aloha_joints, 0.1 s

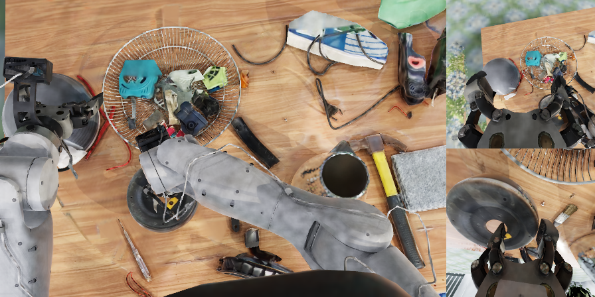R joints -33 -95 16 -55 -39 39 76, 403 64 66, 6 3 -100, 33 -95 -1, 67. L joints 69 -76 -85 -106 72 0 -62, 558 245 285, 80 -13 -58, -16 -99 -1, 120. Camera 190 1 1056, 28 -4 -96, -14 -99 0
[1.201, -1.318, -1.481, -1.848, 1.257, -0.002, -1.083, 1.00, -0.575, -1.653, 0.286, -0.951, -0.674, 0.678, 1.327, 0.56]

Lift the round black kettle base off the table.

[1.201, -1.318, -1.481, -1.848, 1.257, -0.002, -1.083, 1.00, -0.565, -1.647, 0.268, -0.957, -0.660, 0.684, 1.321, 0.34]
